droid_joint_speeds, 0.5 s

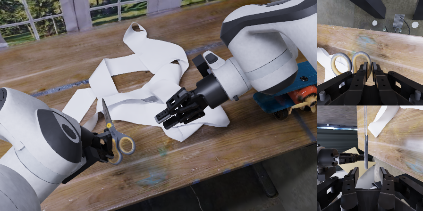R joints -3 -5 1 -148 70 108 -95, 395 -60 234, -5 89 -44, 0 -44 -90, 41. L joints -9 -16 -4 -156 -41 139 147, 377 106 182, 0 -42 -91, -13 90 -42, 9. Camera 48 81 880, 51 -18 -84, -33 -94 0

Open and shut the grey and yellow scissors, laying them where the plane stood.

[0.15, 0.13, 0.14, 0.02, 0.27, 0.17, -0.09, 0.52, 0.00, 0.00, 0.00, 0.00, 0.00, 0.00, 0.00, 1.00]
